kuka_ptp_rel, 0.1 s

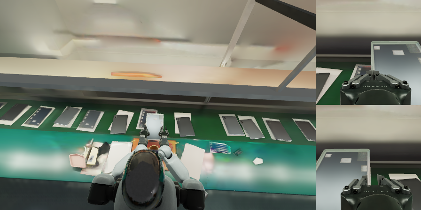R joints -58 71 -9 113 33 -30 48, 573 -87 213, 96 1 -29, 1 -100 0, 24. L joints 59 -69 9 -112 -38 26 -52, 577 83 200, 96 0 -29, 0 -100 1, 3. Camera -111 -39 1274, 67 1 -74, 5 -100 2

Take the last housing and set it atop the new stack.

R: PTP_REL {A1 0.00, A2 -3.20, A3 0.38, A4 1.27, A5 2.44, A6 0.96, A7 -0.12}
R: GRIP(66.6)
L: PTP_REL {A1 0.90, A2 2.94, A3 -1.05, A4 -1.32, A5 -1.55, A6 -0.90, A7 0.81}
L: GRIP(0.0)
